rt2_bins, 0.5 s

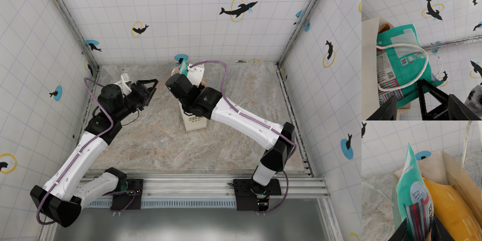R 344 -3 330, 89 4 -46, -9 -96 -26, 17. L 298 122 364, 77 -62 -16, -4 -29 96, 44. Camera -174 0 943, 49 3 -87, 1 -100 -3

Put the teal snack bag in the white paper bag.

0 127 131 109 117 133 131 217 128 128 128 128 128 128 138
